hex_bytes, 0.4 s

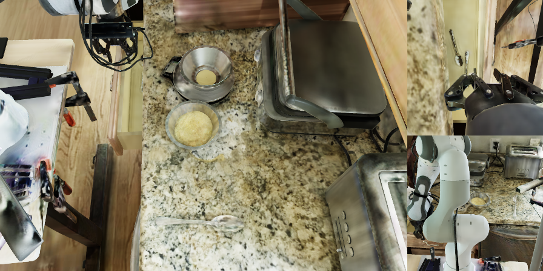R -258 826 699, 1 98 -21, -100 0 -6, 54. Camera 755, 1 89 46, 100 -1 0

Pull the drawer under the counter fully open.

7F28548127F37F67FDE39
